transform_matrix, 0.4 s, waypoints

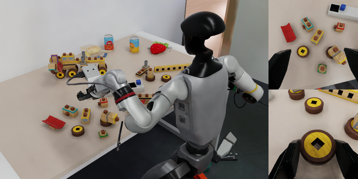R 220 -210 37, 86 5 -50, 6 -100 0, 51. L 228 326 197, 76 -11 -65, -15 -99 0, 83. Camera -525 738 754, 65 -54 -54, -64 -77 -1
right matrix: 0.499 0.060 0.865 0.220 0.026 -0.998 0.054 -0.210 0.866 -0.005 -0.499 0.037; gripper: 0.051
left matrix: 0.638 -0.146 0.756 0.228 -0.095 -0.989 -0.110 0.326 0.764 -0.001 -0.645 0.197; gripper: 0.083

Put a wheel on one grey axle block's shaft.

right matrix: 0.482 0.268 0.834 0.266 0.133 -0.964 0.232 -0.248 0.866 -0.001 -0.500 0.107; gripper: 0.037
left matrix: 0.642 -0.151 0.752 0.228 -0.099 -0.989 -0.114 0.326 0.760 -0.001 -0.650 0.197
